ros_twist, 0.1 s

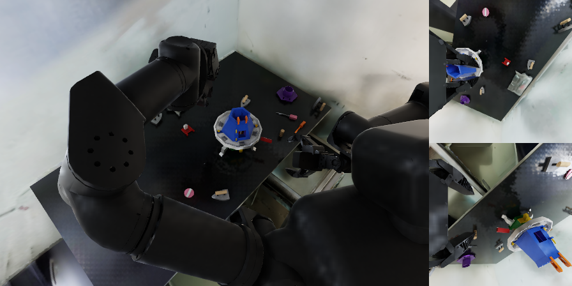R 348 -30 27, 61 33 -72, 79 -23 57, 94. L 495 235 225, 29 -16 -94, 81 -48 33, 24. Camera -29 326 767, 54 -12 -83, -21 -98 1

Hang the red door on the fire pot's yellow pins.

right_twist: {linear: {x: 0.000, y: 0.000, z: 0.000}, angular: {x: 0.00, y: 0.00, z: 0.00}}
right_gripper: {position: 0.094}
left_twist: {linear: {x: 0.056, y: 0.137, z: -0.005}, angular: {x: -0.47, y: 0.07, z: 0.50}}
left_gripper: {position: 0.024}
